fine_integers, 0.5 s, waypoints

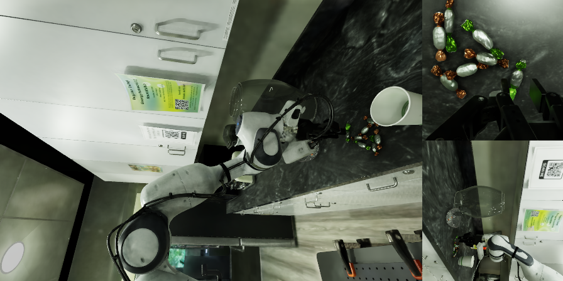R 520 -113 42, 0 0 -100, 23 97 0, 31. Camera 131 -597 552, 54 83 -13, 0 -16 -99
51962,-11302,4200,-3563,-31210,65,3130

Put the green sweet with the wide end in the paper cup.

52021,-11176,1023,-3578,-31199,59,3164
